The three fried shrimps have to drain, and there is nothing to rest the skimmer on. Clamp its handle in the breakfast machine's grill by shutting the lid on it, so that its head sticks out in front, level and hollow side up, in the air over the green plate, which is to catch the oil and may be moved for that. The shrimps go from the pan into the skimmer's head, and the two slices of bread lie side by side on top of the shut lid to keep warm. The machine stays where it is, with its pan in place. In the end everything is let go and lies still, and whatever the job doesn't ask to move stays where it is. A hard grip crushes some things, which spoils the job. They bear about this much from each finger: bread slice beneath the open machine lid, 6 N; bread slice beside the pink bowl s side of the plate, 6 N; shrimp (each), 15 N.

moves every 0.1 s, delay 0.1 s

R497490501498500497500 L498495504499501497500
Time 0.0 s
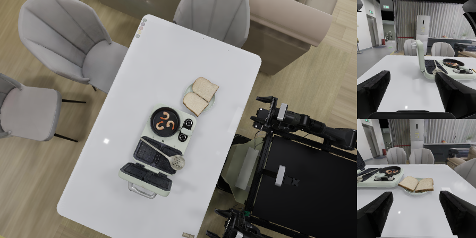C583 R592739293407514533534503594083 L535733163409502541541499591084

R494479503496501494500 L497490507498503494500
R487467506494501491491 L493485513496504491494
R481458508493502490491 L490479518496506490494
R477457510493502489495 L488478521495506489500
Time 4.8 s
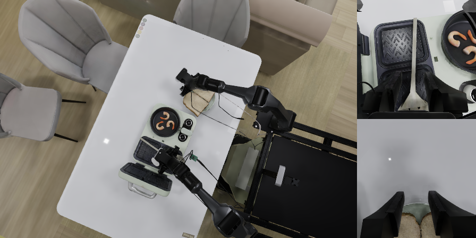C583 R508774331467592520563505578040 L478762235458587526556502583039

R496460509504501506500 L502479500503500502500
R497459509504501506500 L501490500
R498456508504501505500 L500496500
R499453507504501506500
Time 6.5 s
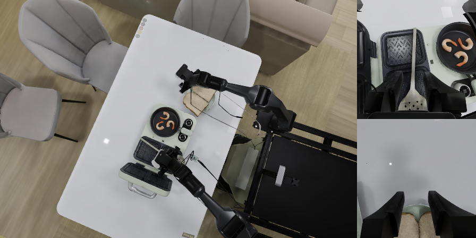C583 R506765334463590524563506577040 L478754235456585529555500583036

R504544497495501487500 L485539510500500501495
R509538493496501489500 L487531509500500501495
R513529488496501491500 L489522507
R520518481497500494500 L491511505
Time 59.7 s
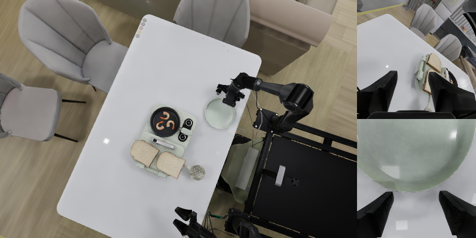C583 R568780316492599490409496541081 L495727171421547538511449585056

R502500497
hold
hold
hold
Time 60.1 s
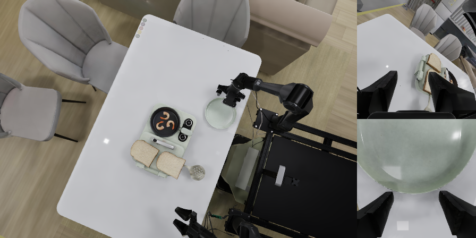C583 R569780316493599489409498541081 L495727171421547538511449585056

hold
R498498491499500500500
R496497482498501501500
R491497470497501501500
R486495463497501502500
R485496469498501502500
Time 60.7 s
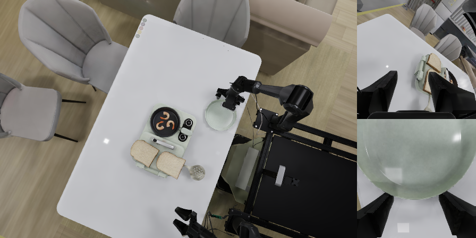C583 R568781310494599487409500541081 L495727171421547538511449585056

R484496468498502503500
R482496467499502503500
R483496471499502503500
R481495469499502503500
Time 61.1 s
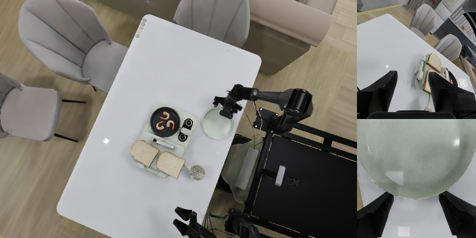C583 R564780297494598483409501540081 L495727171421547538511449585056

R479495467499502504500
R480495472499502504500
R478495470499502505500
R476495468498502505500
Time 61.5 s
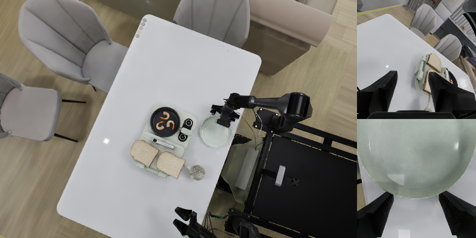C583 R560780286494598481409502540081 L495727171421547538511449585056

R477495472499502505500
R476496469498502505500
R475496467498502504500
R476496470498502504500
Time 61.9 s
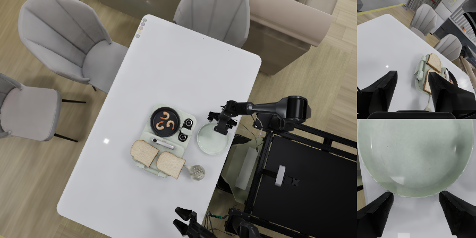C583 R556779276493597479408502540081 L495727171421547538511449585056

R476496469498502505500
R475495466498502505500
R476495470498502505500
R475495467498502505500
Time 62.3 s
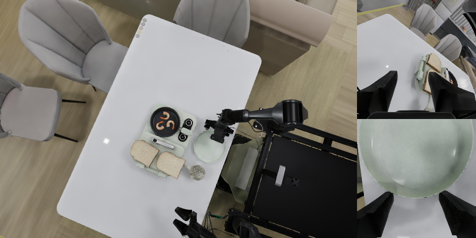C583 R551779266492597477408502540081 L495727171421547538511449585056

R473494465497503506500
R475494469498503506500
R474493467497503506500
R472492464497502506500
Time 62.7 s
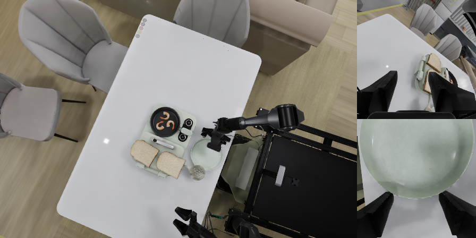C583 R547780254493597475408503540081 L495727171421547538511449585056

R473491468497502506500
R474491465497502506500
R473490463496503506500
R475489467497503506500
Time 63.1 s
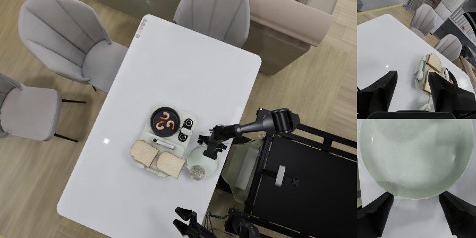C583 R541780244491596473408503540081 L495727171421547538511449585056

R477490471497502506500
R478490474497502506500
R479491475497501506500
R480491476497501506500
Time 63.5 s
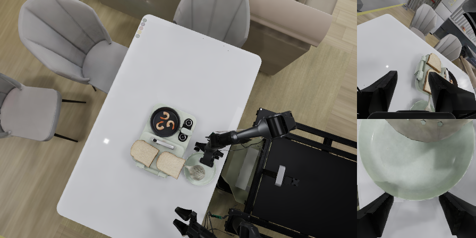C583 R537781234490595471409503541081 L495727171421547538511449585056

R484490484497501506500
R487490490498502505500
R492489501498502505500
R495488507498502505500
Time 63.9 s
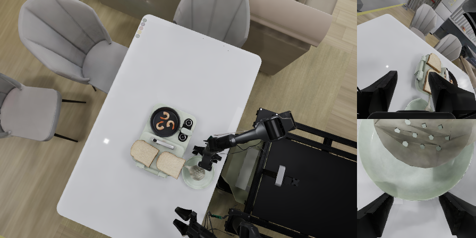C583 R535781230489595470409502541081 L495727171421547538511449585056

R499477517499501505500
R503466525499502505500
R494448526498504506500
R485433522497505507500
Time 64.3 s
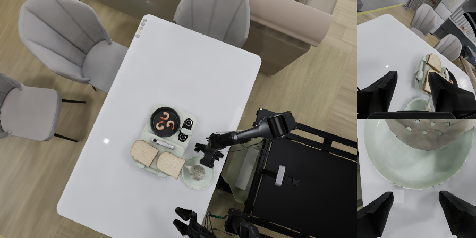C583 R537780234490595470409503541081 L495727171421547538511449585056

R469432520495509510500
R455434521493513512500
R449438524492516513500
R447439526491517513500
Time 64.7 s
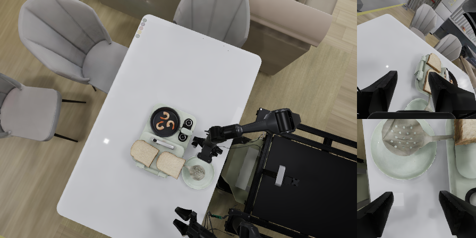C583 R532764240485594468412502547081 L495727171421547538511449585056

R448442528490518513500
R448443529489518513500
R451451528490517514494
R454457526490516514494
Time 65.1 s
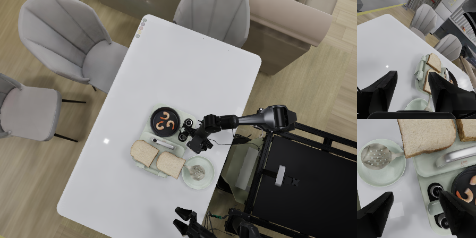C583 R517750250472589465421499561081 L495727171421547538511449585056

R457461523491515514500
R455466523491515514490
R453469525490516515490
R454471524491516516495
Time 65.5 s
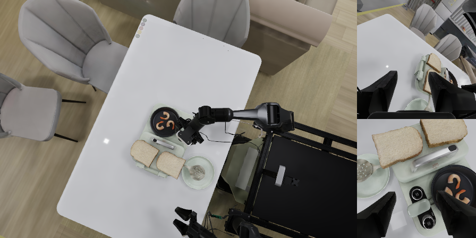C583 R504746258461585464432500573069 L495727171421547538511449585056

R452474526491516517489
R451474527491517518489
R451474528491517518494
R453478527493517518492
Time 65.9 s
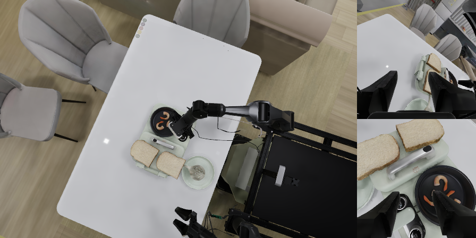C583 R493750265452580464442503582057 L495727171421547538511449585056

R456480525494515517492
R460479523495514516495
R468472518496511515500
R474470513498509514500
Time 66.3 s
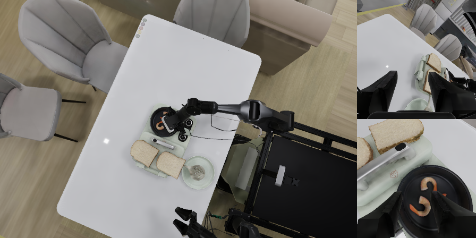C583 R485758270446577466451505587049 L495727171421547538511449585056

R477468508499507513500
R478468506500506513500
R479467505500505512500
R481466506501505512500
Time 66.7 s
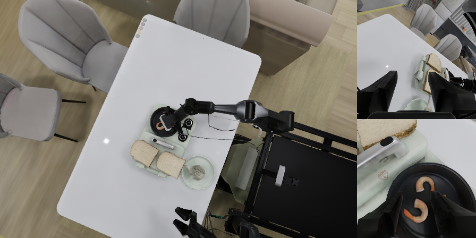C583 R482763272446577467455506589048 L495727171421547538511449585056

R482464506501505512500
R483464504501504512500
R483464503501503512500
R483464503501503512500
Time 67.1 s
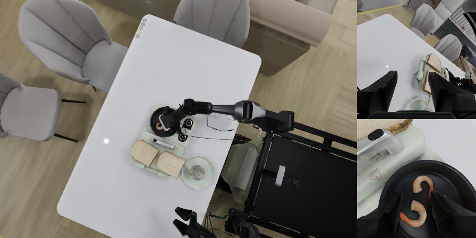C583 R481767273446578468456506589048 L495727171421547538511449585056

R484461503501503512500
R485458504501504513500
R486456504501504513500
R486455503500503513500
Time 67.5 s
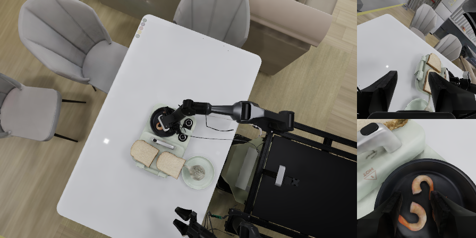C583 R480768273447578468456506589048 L495727171421547538511449585056

R486455504500503513500
R486455504500503513500
R486459503500503512500
R489468503500503510500
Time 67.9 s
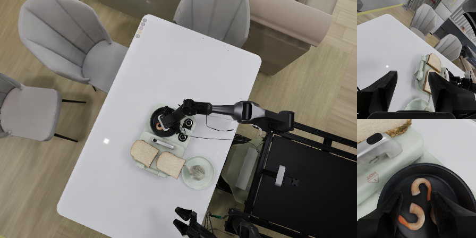C583 R479764273443576469456504590048 L495727171421547538511449585056

R493481501500502506500
R496492500
hold
R500502500
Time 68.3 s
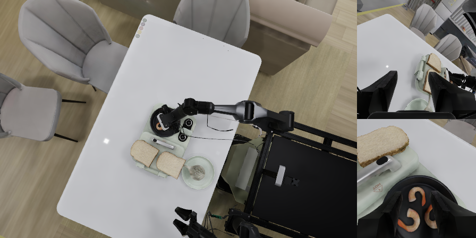C583 R476757274437572471458500591048 L495727171421547538511449585056

R501504500
R501504500
R501504500
R500504500
R500503500
R500503500
hold
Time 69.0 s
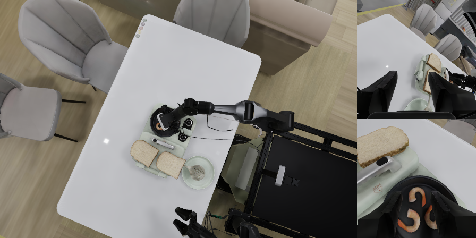C583 R476757273437572471458500591048 L495727171421547538511449585056

hold
hold
R497508500
R494516499
R491520499
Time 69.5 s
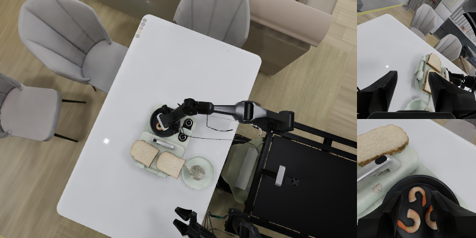C583 R476758273437572471458501591048 L495727171421547538511449585056

R490520498
R492515498
R494510499
R494506499
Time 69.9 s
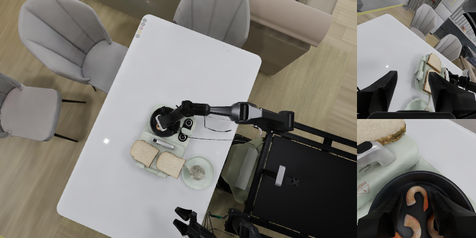C583 R474767273439573471458502591048 L495727171421547538511449585056

R494504499
R495502499
R498501499
R499502499
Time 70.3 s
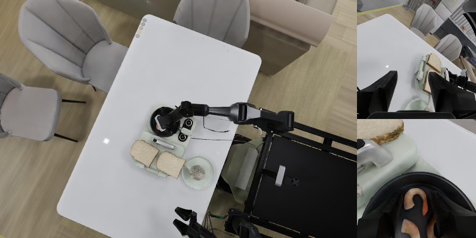C583 R473769273437572471459501591048 L495727171421547538511449585056

R500502499
R500501499500499500495
R500502499500499500495
R500501499500499500495
R500501499500500500495
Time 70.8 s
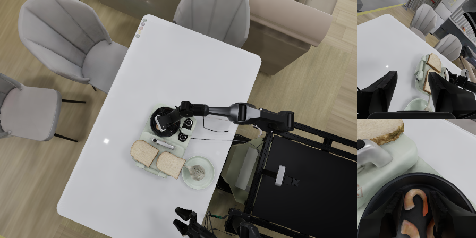C583 R472769273437572471458500591044 L495727171421547538511449585056

R501501499500500500495
R501502499500500499495
R501502499500500499495
R501501499
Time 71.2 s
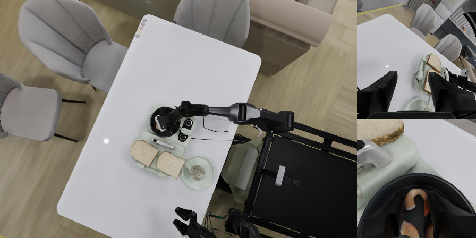C583 R472769273436572471458500591038 L495727171421547538511449585056

R501501499
R501501499
R503496500500500499508
R504490501
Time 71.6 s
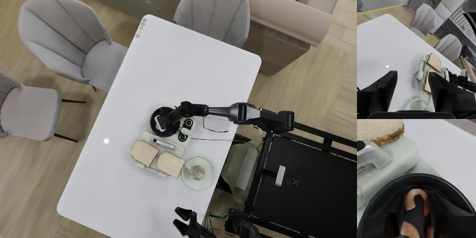C583 R472769273436572471458500591038 L495727171421547538511449585056

R508480502
R511470504
R512459507
R512451509
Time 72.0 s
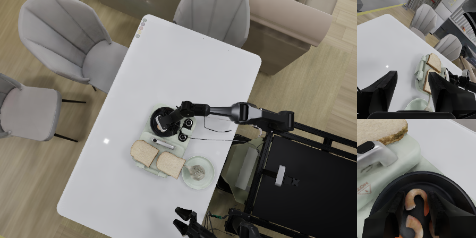C583 R475766272439573470458502591038 L495727171421547538511449585056

R509462509
R505477509
R501489509
R500494508
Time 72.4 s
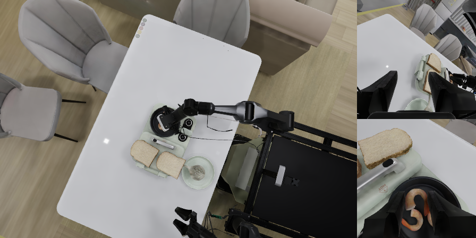C583 R477756272438572469457501590038 L495727171421547538511449585056

R500494508
R499494508
R499494507
R499494505
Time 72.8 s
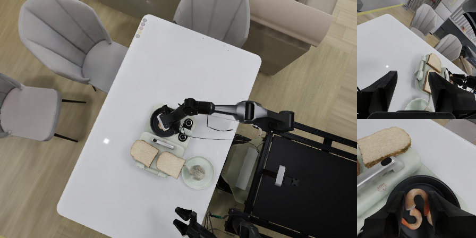C583 R477756273438573470457501590038 L495727171421547538511449585056

R499495502
R500496500
R500498500
hold
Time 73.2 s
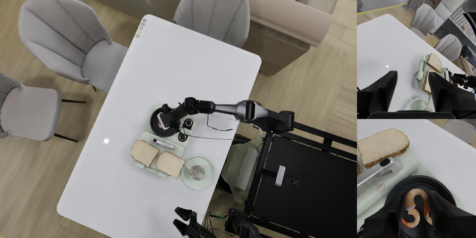C583 R477755274438572470458501591038 L495727171421547538511449585056

hold
hold
hold
hold
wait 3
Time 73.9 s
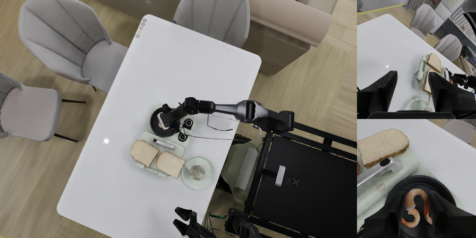C583 R477755274438572471458501591038 L495727171421547538511449585056

hold
R506497490500497500500
R513494482500494500500
R519489471500491500500
R522486463500489501500
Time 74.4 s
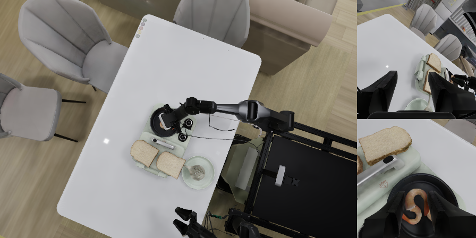C583 R480754273439573470456501590038 L495727171421547538511449585056

R524485458499488501500
R518490468499491501500
R519493468499491500500
R521494466500491499500
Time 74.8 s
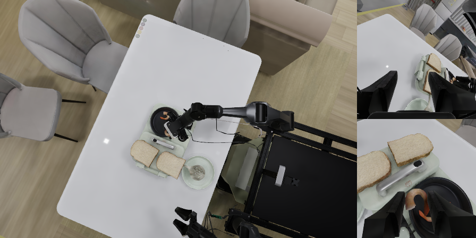C583 R486749263441572463447500585038 L495727171421547538511449585056

R525494462500489499500
R519495469499491499500
R520498467499491499500
R523500465499490498500
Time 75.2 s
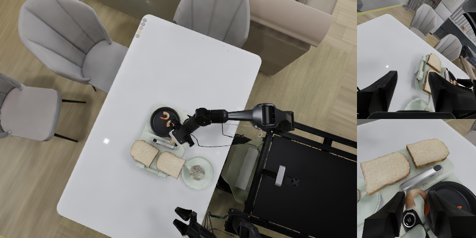C583 R493745253444572458439499579038 L495727171421547538511449585056

R527502461499489498500
R520502467499491498500
R521505466499490498500
R523508465499490498500
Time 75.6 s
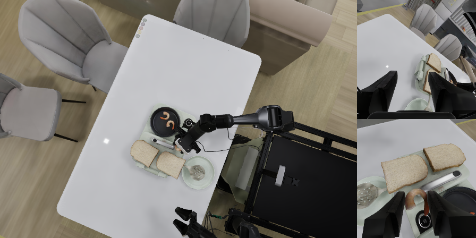C583 R500743243448572453432499573038 L495727171421547538511449585056

R527510460499488497500
R521509467499490497500
R521511467499490497500
R524514465499490497500
